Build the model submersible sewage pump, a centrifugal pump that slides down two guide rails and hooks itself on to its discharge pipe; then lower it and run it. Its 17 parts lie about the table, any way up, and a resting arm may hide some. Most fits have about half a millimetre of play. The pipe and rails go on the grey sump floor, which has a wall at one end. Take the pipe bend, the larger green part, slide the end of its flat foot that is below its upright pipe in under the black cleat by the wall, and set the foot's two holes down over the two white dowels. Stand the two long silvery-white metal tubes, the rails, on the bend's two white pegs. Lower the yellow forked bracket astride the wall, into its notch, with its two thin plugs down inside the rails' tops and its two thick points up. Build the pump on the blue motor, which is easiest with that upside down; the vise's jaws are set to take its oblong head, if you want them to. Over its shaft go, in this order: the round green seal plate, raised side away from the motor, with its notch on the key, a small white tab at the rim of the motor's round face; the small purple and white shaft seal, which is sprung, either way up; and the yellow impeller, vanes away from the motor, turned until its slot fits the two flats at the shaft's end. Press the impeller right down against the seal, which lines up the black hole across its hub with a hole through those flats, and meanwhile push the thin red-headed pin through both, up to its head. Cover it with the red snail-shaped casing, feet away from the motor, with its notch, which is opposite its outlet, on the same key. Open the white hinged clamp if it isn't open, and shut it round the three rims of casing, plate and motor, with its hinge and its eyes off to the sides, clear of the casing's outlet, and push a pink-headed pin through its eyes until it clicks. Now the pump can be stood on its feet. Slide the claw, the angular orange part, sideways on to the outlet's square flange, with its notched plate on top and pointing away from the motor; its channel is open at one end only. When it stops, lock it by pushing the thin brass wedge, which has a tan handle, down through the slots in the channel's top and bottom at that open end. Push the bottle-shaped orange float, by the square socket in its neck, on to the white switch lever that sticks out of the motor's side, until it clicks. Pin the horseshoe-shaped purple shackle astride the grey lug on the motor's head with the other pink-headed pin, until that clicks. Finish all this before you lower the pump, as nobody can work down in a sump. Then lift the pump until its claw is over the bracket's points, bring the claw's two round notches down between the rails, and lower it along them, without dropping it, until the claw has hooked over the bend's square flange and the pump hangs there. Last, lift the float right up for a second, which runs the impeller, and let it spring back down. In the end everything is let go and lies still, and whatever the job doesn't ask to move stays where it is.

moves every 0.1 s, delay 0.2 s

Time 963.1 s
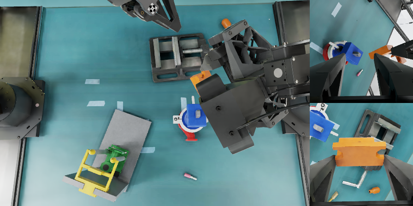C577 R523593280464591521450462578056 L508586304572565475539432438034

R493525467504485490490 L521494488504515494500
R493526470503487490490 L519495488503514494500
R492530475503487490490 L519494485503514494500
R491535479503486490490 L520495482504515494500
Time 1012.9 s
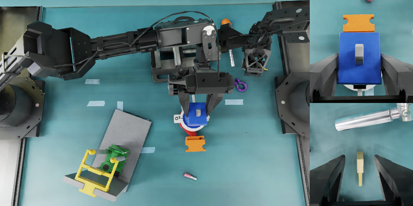C577 R574665320516599496520501598034 L524639272500571429400500500046

L496507497
L496507497
L496507497
L496507497
L496507497
L496507497
L496507497
L496507497
L496507497
L496507497
L496507497
R500501500 L496507497
R501502501 L496507497
R502503500 L496507497
R502503500 L496507497
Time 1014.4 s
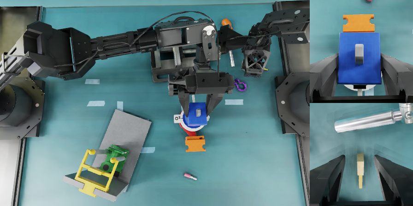C577 R574666320516599496520501598034 L524639272500571429400500500046

R502502501 L496507497
L496507497
L496507498
L496507497
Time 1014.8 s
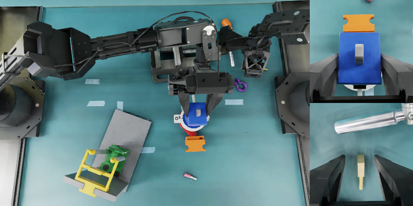C577 R575667320516599496520501598034 L524639272500571429400500500046

R501500500499500499465 L496507497
R501500500499501499465 L496507497
R500500501500501500480 L496507497
R498499501500500500493 L496507497
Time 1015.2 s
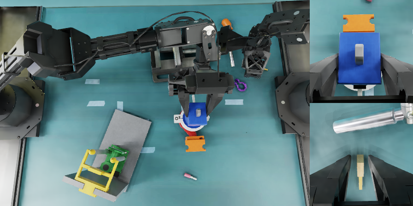C577 R575667320517599496520501598014 L524639272500571429400500500046

R499500501500500500493 L496507497
R498499501500500501493 L496507497
R498499501 L496507497
L496507498
L496507497
L496507497
L496507497
L496507497
L496507497
L496507498
L496507497
L496507498
L496507497
L496507497
L496507497
L496507497
R500483499 L496507498
R499466500 L496507497
R495462493500504507493 L496507498
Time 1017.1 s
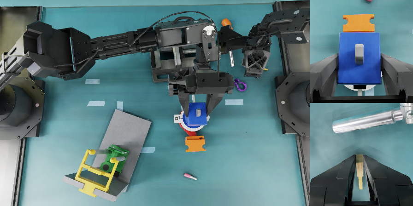C577 R575667320516599495521501598007 L524639272500571429400500500046

R491466487500507515493 L496506497
R488478482500509519493 L496507497
R490488479499510519493 L496507497
R490495479499510520493 L496507497
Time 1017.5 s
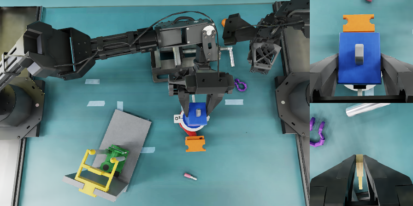C577 R572654318504600496525503597007 L524639272500571429400500500046

R489498478499510520493 L496506497
R488499478499510520493 L496507497
R488500477499510520493 L496507497
R486501474498509520493 L496507498
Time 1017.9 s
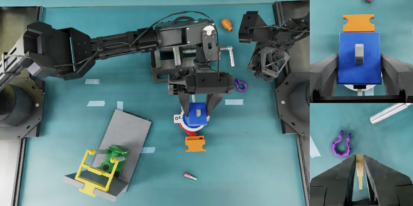C577 R568651311478598497535511593007 L524639272500571429400500500046

R485501472497508521493 L496507497
R484501469495507521493 L496507498
R483501467494506520493 L496507497
R481500464493505518493 L496507497
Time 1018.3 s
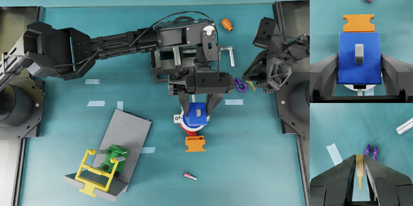C577 R562649303453588499540523589007 L524639272500571429400500500046

R480501462491504515493 L496507498
R484502468492503511493 L496506497
R485502469492504507493 L496507498
R484504468492504505493 L496507498
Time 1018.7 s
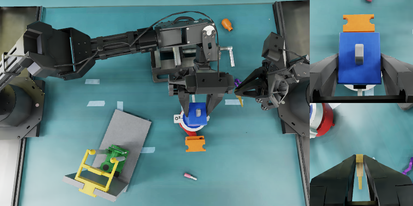C577 R555647291433574495537539584007 L524639272500571429400500500046

R483504463493503504493 L496507497
R489505475495502502493 L496507497
R488503478497503501493 L496507498
R484501478497504502493 L496506497
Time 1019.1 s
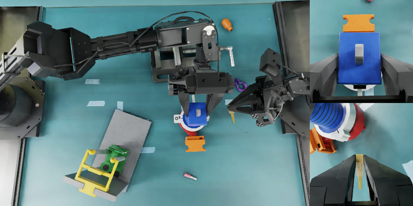C577 R549646279427568492536549579007 L524639272500571429400500500046

R480498468501503503493 L496507498
R477495465504504503493 L496507498
R478495465505506503493 L496507498
R480492473510503506493 L496507498
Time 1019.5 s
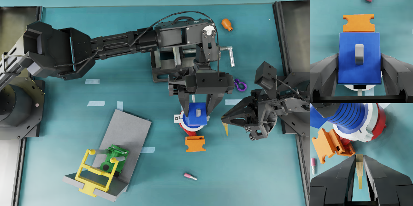C577 R543646271424565494539553575008 L524639272500571429400500500046

R483488479515498509493 L496507497
R486485487518494511493 L496507498
R489485491519491511493 L496507498
R491485494519489512493 L496507497
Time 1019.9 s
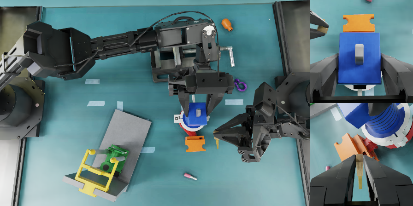C577 R537642262419559503537547580008 L524639272500571429400500500046

R492485495519488512493 L496507498
R494486497519488512493 L496507498
R497489499519488511493 L496507498
R498491500520488511493 L496507497
